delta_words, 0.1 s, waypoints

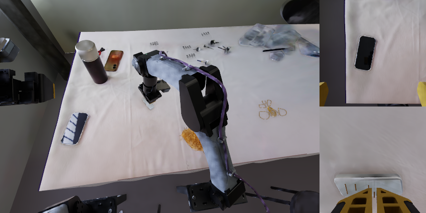R -18 553 361, -1 100 0, 55 1 -84, 1. L -303 273 184, -6 90 44, 99 0 13, 93. Camera 584, 5 86 51, 100 -6 0

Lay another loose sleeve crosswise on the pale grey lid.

R left 1 down 1 near 2 tipnear 1 tipright 1 close 1 L right 0 open 1
